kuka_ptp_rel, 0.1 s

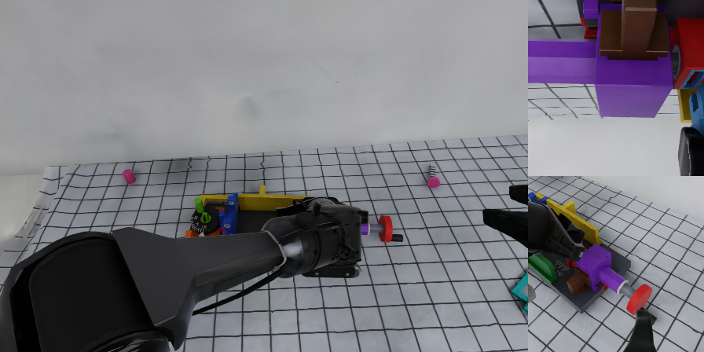R joints -31 62 -37 67 62 -99, 283 -265 236, 70 50 -52, 58 -81 0, 57. L joints -54 119 -84 56 42 91, 387 -43 101, 71 -4 -70, 7 100 1, 9. Camera 24 39 577, 69 2 -72, -1 -100 -4

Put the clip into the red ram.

R: GRIP(57.6)
L: PTP_REL {A1 -0.03, A2 0.08, A3 -0.06, A4 -0.11, A5 0.17, A6 -0.14}
L: GRIP(0.0)
